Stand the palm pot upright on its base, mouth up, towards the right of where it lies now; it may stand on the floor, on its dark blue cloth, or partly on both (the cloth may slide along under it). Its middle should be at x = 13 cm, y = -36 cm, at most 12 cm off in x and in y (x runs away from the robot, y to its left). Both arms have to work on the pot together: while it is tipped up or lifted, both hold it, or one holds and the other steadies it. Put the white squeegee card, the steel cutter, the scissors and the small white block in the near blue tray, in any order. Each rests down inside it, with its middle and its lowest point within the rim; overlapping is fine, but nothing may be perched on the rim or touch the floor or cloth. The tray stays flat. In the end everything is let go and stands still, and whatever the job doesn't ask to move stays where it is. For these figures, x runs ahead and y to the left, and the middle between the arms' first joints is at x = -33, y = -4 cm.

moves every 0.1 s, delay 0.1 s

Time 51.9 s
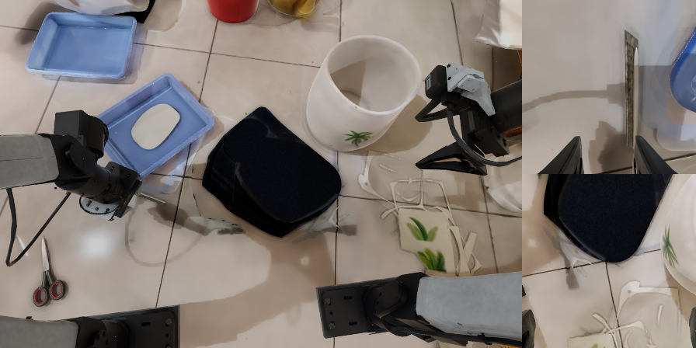C572 R572592295454589499528515595098 L433643279500600500538500593034

hold
hold
hold
L503504502500498501500
L506507504500496501500
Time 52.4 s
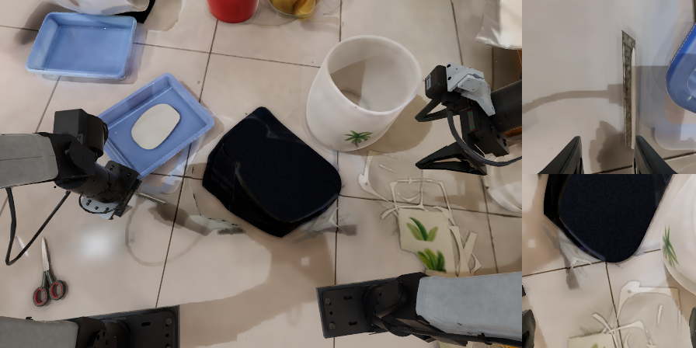C572 R572592295454589499528515595098 L434643279500600499538500593034

L510513504500495501500
L510519505499493501500
L508519499497494500500
L504520496496494500505
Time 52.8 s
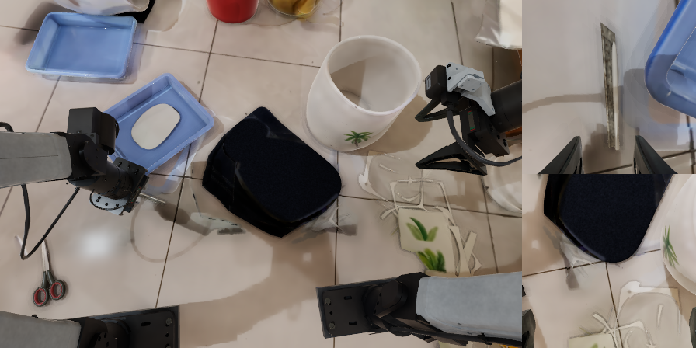C572 R572592295454589499528515595098 L437646282500600501534499594035

L502520498498496500505
L502520497497497500500
L502519495497498500500
L501517495497498500500
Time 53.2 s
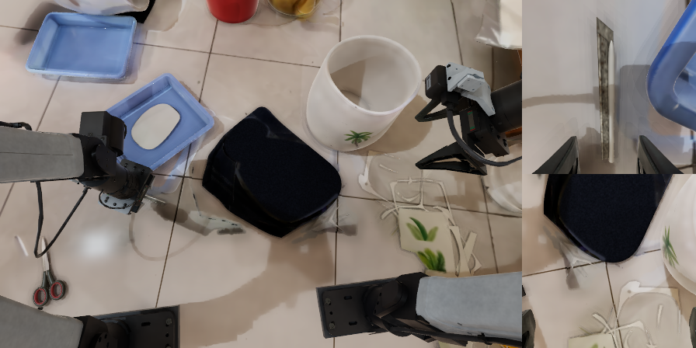C572 R572592295454589499528515595098 L438650283500600502532499595038

L500517495497499500500
L500516493497499500500
L500515494
L500515494497499500500
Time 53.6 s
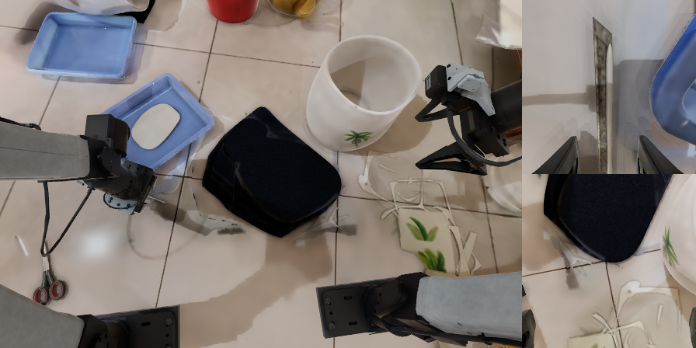C572 R572592295454589499528515595098 L437652284499600502532498595038

L500514492496499500500
L500512492496499500500
L500509494
L500509495
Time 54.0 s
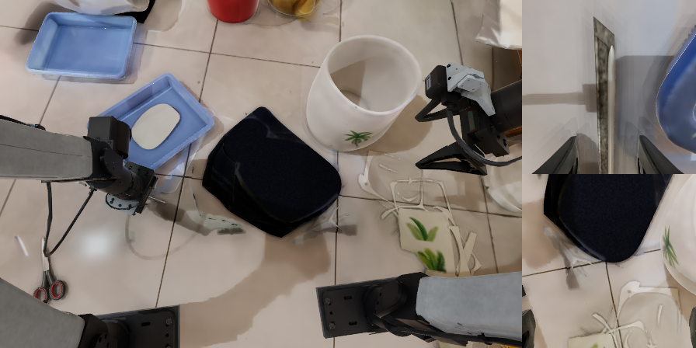C572 R572592295454589499528515595098 L438654283500600501531499595038

L500509494
L500509494
L500507494
L500503497
L500502498
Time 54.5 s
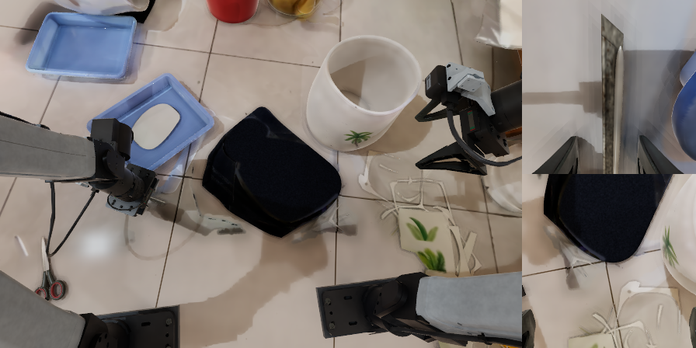C572 R572592295454589499528515595098 L438655282500600499531501595038

L500501498
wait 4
L500503499
L500505499500500500462
L500504498500500500462
L500504495499500500486
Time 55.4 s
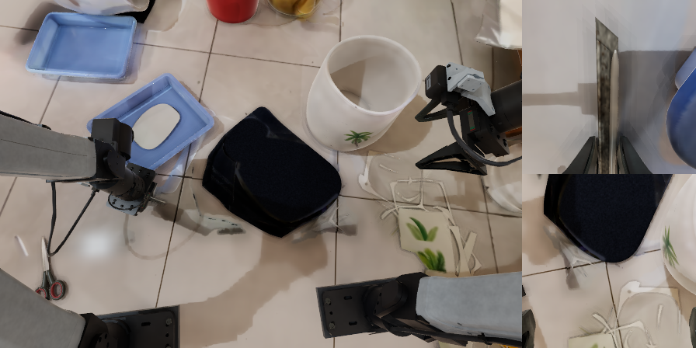C572 R572592295454589499528515595098 L437655283499600501531500595010

L501501494498500500491
L500501494498500500491
L500501494498500500491
L500501494
L500501494
L500501494
L501501494
L500500500500500500491
L500500500
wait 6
L500497499
L500493499
L500479500
L500466501
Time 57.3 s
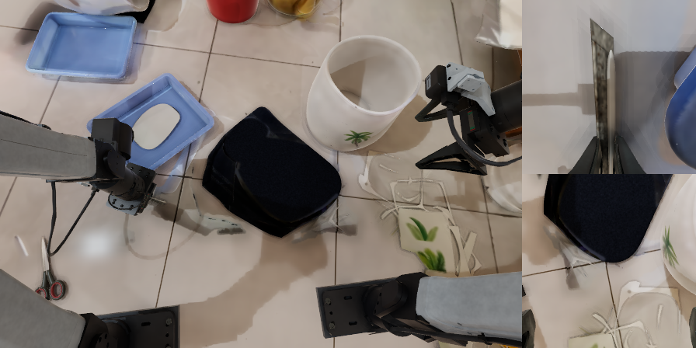C572 R572592295454589499528515595098 L438655280499600497531503595010

L500455511504500500491
L499451517506499500491
L500454528507497500491
L501456538509494501491
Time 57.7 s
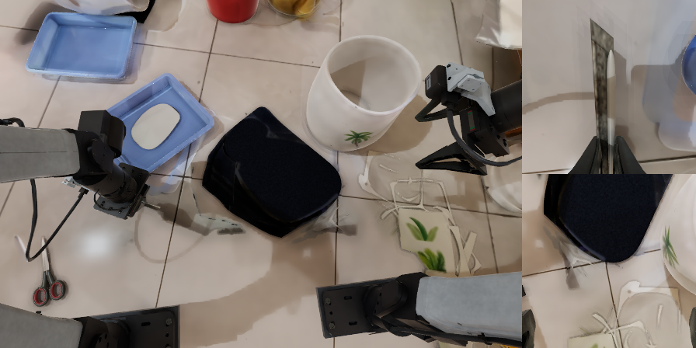C572 R572592295454589499528515595098 L438643279500600493530507595010

L503465548509491501491
L505472552508488500491
L505482554506485500491
L506492550503484500491
